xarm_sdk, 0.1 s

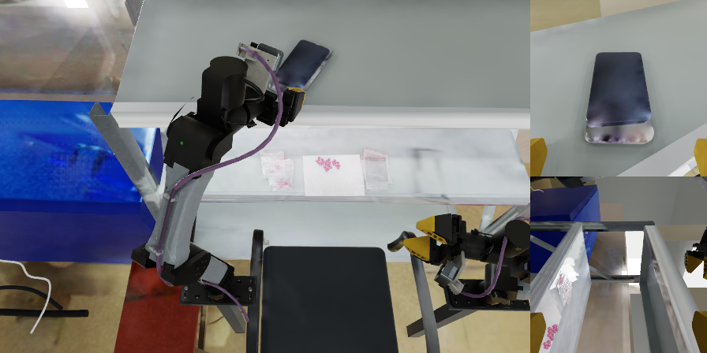R 59 -103 192, 19 98 -1, 0 1 100, 92. L 275 205 437, 81 -47 -34, -50 -86 0, 92. Camera -257 191 993, 50 4 -86, 2 -100 -3
right.set_servo_cartesian([58.9, -103.0, 191.5, 90.4, 0.0, 168.9])
right.set_gripper_position(842)
left.set_servo_cartesian([275.2, 204.7, 436.8, 179.3, -70.3, -29.5])
left.set_gripper_position(844)

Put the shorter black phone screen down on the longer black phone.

right.set_servo_cartesian([58.9, -103.0, 191.4, 90.4, 0.0, 169.0])
right.set_gripper_position(850)
left.set_servo_cartesian([269.0, 210.1, 433.9, 178.6, -69.1, -28.4])
left.set_gripper_position(846)
